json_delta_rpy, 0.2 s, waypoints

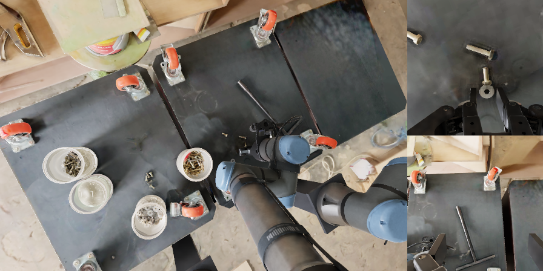R 370 -339 561, 50 2 -86, -1 -100 -3, 88. L 300 -110 17, 0 0 -100, -35 -94 0, 25. Camera 456 212 829, -3 -23 -97, -43 -87 22

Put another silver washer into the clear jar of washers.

{"left": {"position": {"x": 0.0, "y": 0.0, "z": -3.4}, "rotation": {"roll": 0.0, "pitch": -0.1, "yaw": -0.1}}}
